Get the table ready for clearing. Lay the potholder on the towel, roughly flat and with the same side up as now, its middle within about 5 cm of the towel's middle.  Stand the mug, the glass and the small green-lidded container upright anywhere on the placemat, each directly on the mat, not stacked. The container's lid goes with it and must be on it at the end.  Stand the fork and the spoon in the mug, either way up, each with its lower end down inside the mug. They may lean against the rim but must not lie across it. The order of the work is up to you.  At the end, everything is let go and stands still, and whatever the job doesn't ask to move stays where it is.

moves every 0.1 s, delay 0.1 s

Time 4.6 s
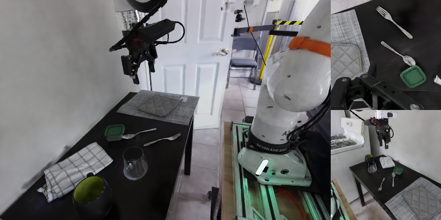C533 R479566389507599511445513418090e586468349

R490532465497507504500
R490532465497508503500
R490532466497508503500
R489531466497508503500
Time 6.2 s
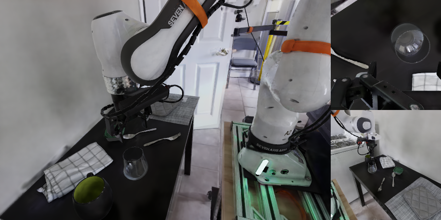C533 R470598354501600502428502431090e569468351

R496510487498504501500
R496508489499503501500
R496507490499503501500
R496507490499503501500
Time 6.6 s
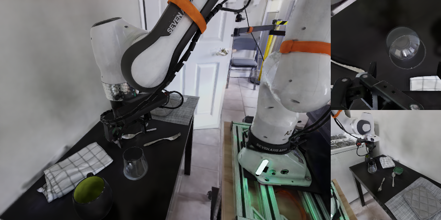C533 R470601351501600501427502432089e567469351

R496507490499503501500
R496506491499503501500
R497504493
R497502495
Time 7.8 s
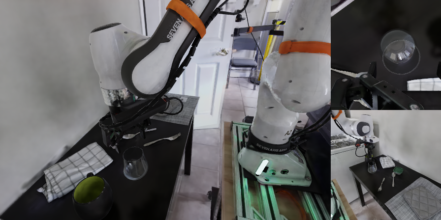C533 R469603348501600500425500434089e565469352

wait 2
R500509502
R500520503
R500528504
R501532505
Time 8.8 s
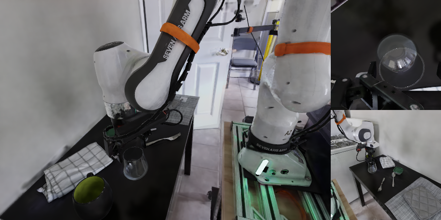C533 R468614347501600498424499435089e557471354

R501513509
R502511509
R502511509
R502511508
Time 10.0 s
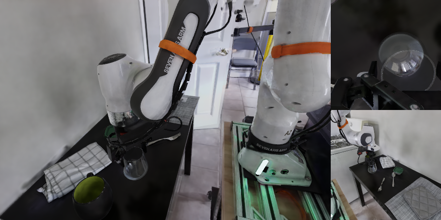C533 R468620349500600500425500434078e552473356

R501499501500500500460
R501499501500500500460
R501499500500500500460
R501499500500500500460
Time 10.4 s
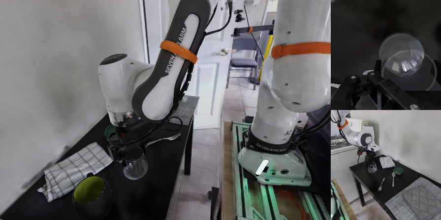C533 R468620349500600500425500434076e552473356

R501499500
R501499500
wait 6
R502488502
R503477504
R508471515
R513468524
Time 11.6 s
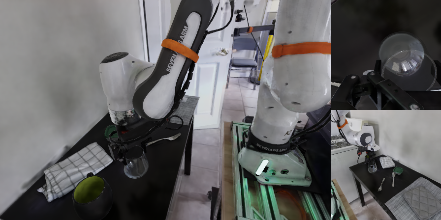C533 R469617351499600500424500435076e555472356

R519474533
R523482539
R525489540
R525492540
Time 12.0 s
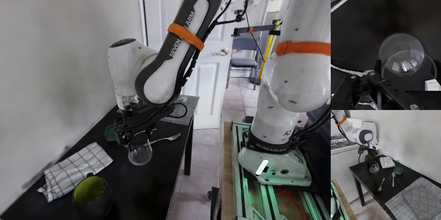C533 R474612362499600501423500436076e563470355

R524493539
R522493539
R521493539
R520493539
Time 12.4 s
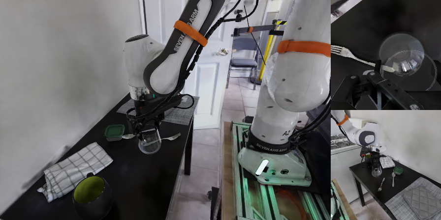C533 R482612375500600501423501436076e567469355

R520493539
R519493539
R519494539
R519494539
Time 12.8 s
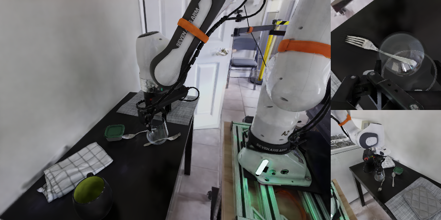C533 R489612388501600501423501436076e570468357

R518494540
R518494541499497501490
R518494542499497501490
R518494543500497501490
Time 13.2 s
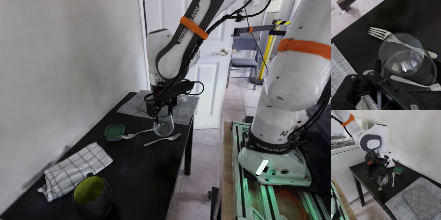C533 R496612400500600500423500436076e572468358

R519494543500497500490
R518494544500497500490
R518494545500497500490
R517494546500497500490
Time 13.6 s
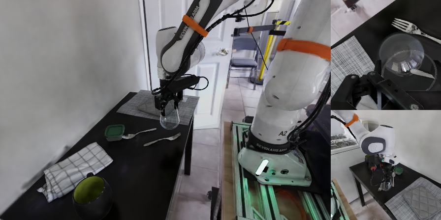C533 R503612411500600499423499436076e574468360

R516494548501496500490
R516495549501496500490
R515497549500496499490
R515498550500497499490
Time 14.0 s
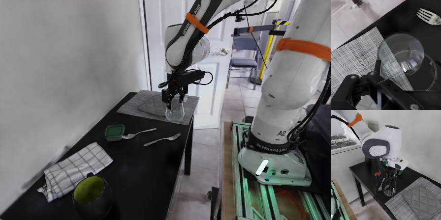C533 R510610424498600500423499436076e575468362

R509500538500497498490
R508503535499497498490
R506506532499496498490
R506507532499496498490
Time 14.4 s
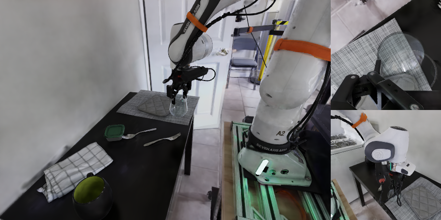C533 R515611432498600500423499436076e574469365

R504510528499497498490
R501513523
R498514519
R495514517
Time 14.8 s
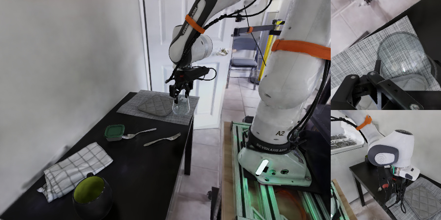C533 R518614437500600500423500436076e571469368

R494511516
R494510514
R493510513
R493510512
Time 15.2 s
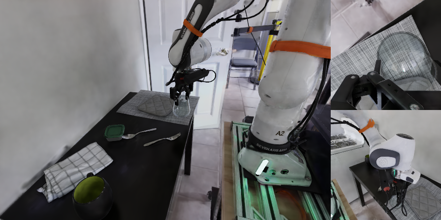C533 R518617438501600500424500435076e568470371

R493509512
R493507512
R493504512
R493502512
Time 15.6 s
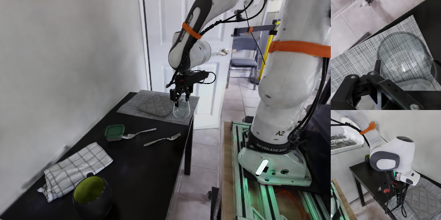C533 R518619438501600499424500435076e567471372

R493501511
R493501511500498501514
R493501511500498501514
R494501510500498501514
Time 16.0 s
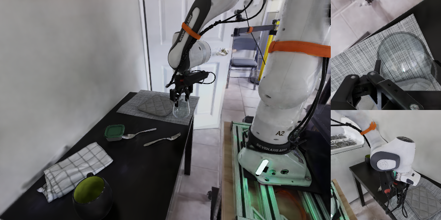C533 R517618439500600500424500435082e566471372

R496502507500499500508
R499503503
R500503499
R501502498
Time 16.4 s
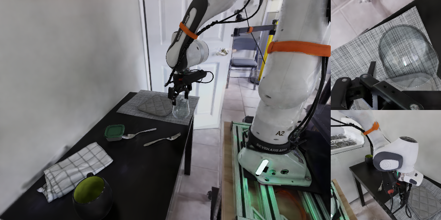C533 R516619441500600500425500434089e565472374

R501500498
R500499498
R500499498
R500499498
R500499498
R500499498
R500499498
R500499498
R500499498
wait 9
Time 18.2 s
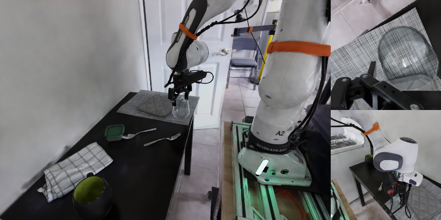C533 R516619441500600499425500434089e565472374

hold
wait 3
R500489501
R500478501
R495466502500500500460
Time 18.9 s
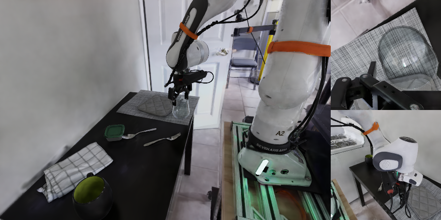C533 R516618441500600500425500434089e566471372

R491459502500500499460
R479463506500497499460
R470471509500495498468
R463485512499494498478
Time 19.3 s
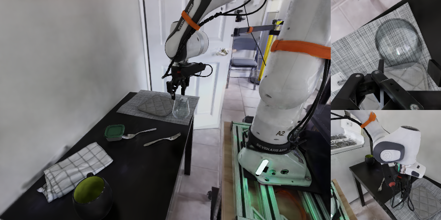C533 R511607442497600501426499433058e570470369

R459496514499493497488
R456504516499493497500
R453509517498493496500
R452511517497493496500
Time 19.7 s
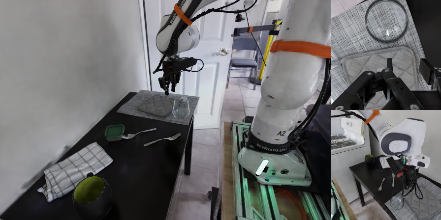C533 R500603445497600502431500428046e566471370

R450511518497493497500
R451511518497493497500
R454511517497493498500
R463510514497494498500
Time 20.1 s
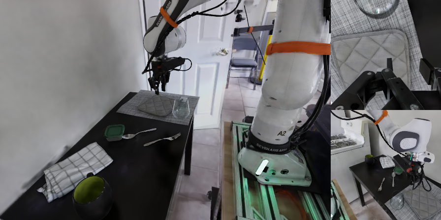C533 R487604449498600503434501425046e558474375

R468510512497495498500
R473509510497495498500
R475508508497495498500
R478508507497495498500
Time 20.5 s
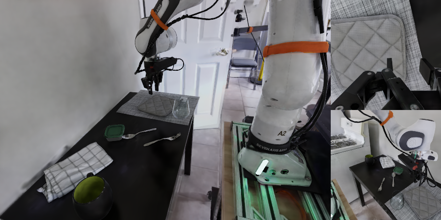C533 R480605451499600503436501423046e553477378

R481508505497496498500
R484508504497496499500
R485508504497496499500
R485507504497496499500
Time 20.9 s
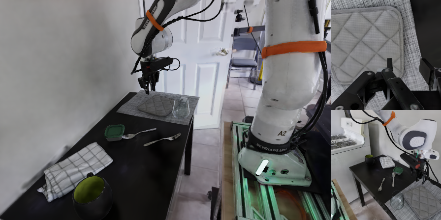C533 R476605452499600503438501422046e550478380

R485507504497496498500
R487507503497497498500
R489508502497497498500
R492508501497497499500
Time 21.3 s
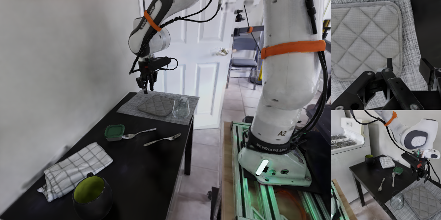C533 R474605453499600503439501421046e549479380

R494508501497497499500
R494507501497498499500
R494507501497498499500
R495506501497498499500
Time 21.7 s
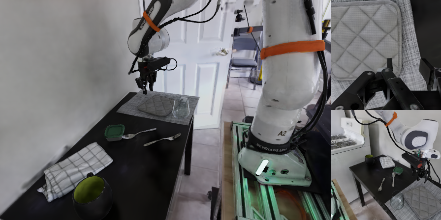C533 R473606453499600502440501420046e548480381

R497505502
R499503502
hold
hold
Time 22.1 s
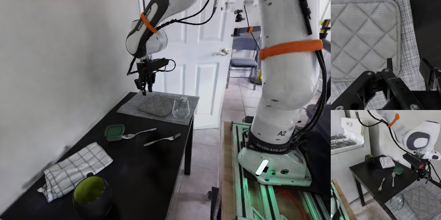C533 R472608454500600500441500419046e546481382

R501498499
R501498498
R501498498
R501498498
R501498499
R501498499
R501498499
R501498499
R501498499
R501498499
R502499499
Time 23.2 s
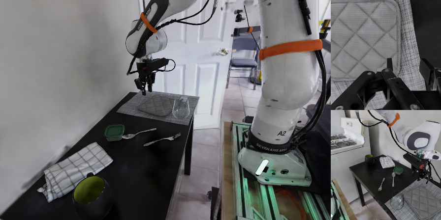C533 R472607454500600500441500419046e546481383

R502500499
R502500499
R502501499
R502501499
R502511499
R502521499500499500500
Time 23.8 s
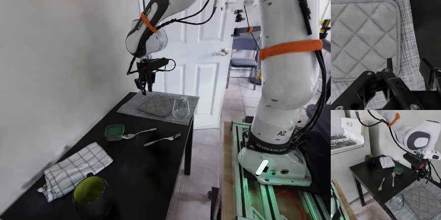C533 R472607453500600499441499419046e546481383

R501533499501498500500
R499542501501497501500
R497549503502496501500
R495552504502495501500
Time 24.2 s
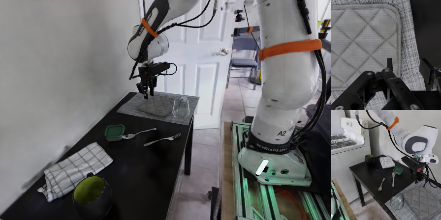C533 R475615451501600499442500419046e544483384

R494550505502496501500
R494545505501496502500
R494536506501497502500
R493530507501497502500
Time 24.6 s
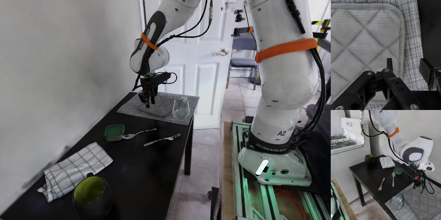C533 R475628451502600498444500417046e540487387

R492525507502498502500
R491522507502498502500
R491520507502499502500
R491518507502499502500
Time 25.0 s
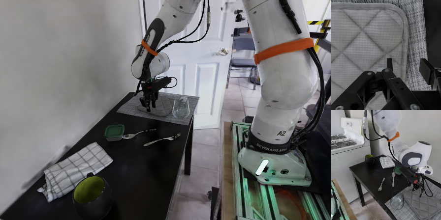C533 R476633450502600499445500417046e538490389

R491517508
R491517507
R491518507
R490515507
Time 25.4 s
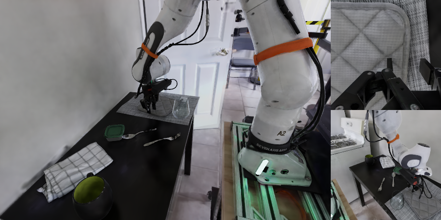C533 R476635450502600499445500417046e537491390

R490513508
R490510508
R490509508
R490508508
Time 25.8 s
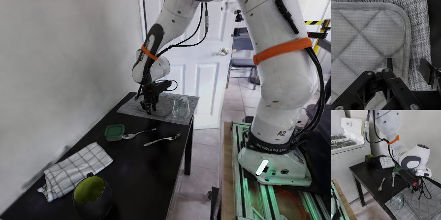C533 R476636450502600499445500417046e536492391

R490508508501499502460
R492508507501499502460
R494506505500499501460
R497505502500499501467
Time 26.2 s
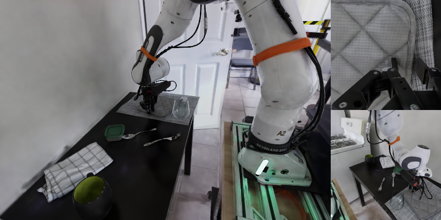C533 R474637452500600500445500416024e535493391

R499504500500499500476
R502505500500500499486
R503505500500500499491
R503505500500500499491
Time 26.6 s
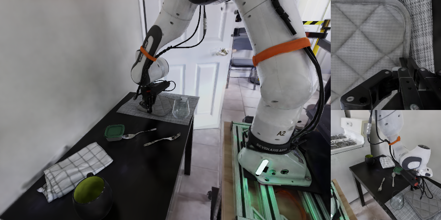C533 R473637452499600500445500416010e535493392

R503505500500500499491
R503505500
R503505500
R503505500
R503505500
R503505500
R503505500
R503505500
R503505500
R503505500
R503505500
R503505500
R503505500
R504493501
R505482503
R507467505
R508454505
R512444506
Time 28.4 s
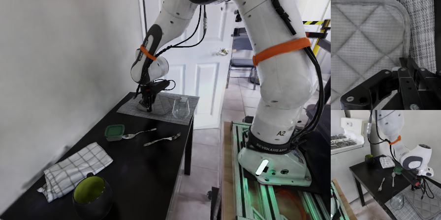C533 R472634455498600501445500416010e537492391

R515439506
R519439508
R522442510
R524445513
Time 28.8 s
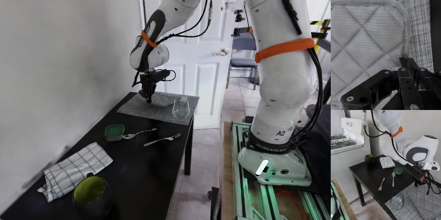C533 R473619459498600500445499417010e542486389

R525448515
R526450517500499497491
R526451517500499497491
R526451517499499497491
